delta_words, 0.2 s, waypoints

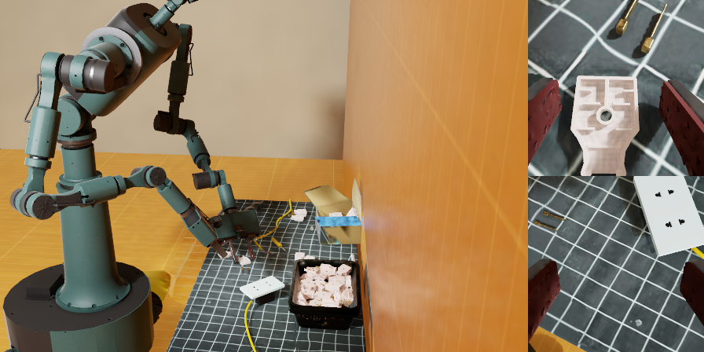R -123 761 1510, 54 82 19, 32 0 -95, 60. L -64 894 1705, 27 73 -62, -91 0 -40, 49. Camera 910, 0 34 94, 100 0 0

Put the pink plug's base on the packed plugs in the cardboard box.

R right 1 tipaway 0 close 1 L down 1 tipaway 0 close 28
